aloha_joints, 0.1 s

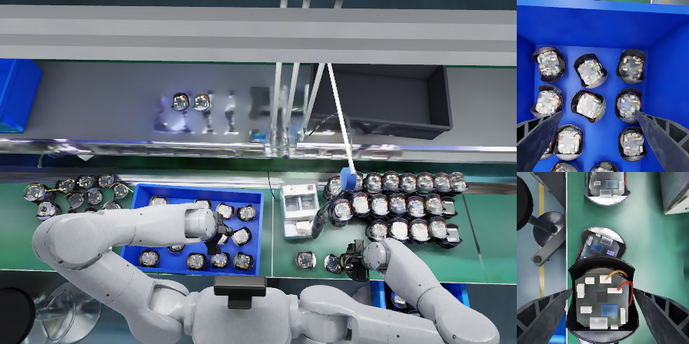R joints -69 26 21 -125 17 0 37, 155 -367 76, 0 21 -98, 100 0 0, 64. L joints 122 59 -112 -141 -88 28 -13, 224 107 173, 1 -18 -98, -100 -2 -1, 80. Camera 71 -45 1254, 35 2 -94, 2 -100 -1
[2.122, 1.026, -1.961, -2.462, -1.542, 0.487, -0.226, 0.97, -1.209, 0.461, 0.358, -2.180, 0.296, 0.000, 0.647, 0.78]

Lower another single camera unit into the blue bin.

[2.205, 1.100, -2.101, -2.447, -1.683, 0.505, -0.141, 0.97, -1.209, 0.461, 0.358, -2.180, 0.296, 0.000, 0.647, 0.61]
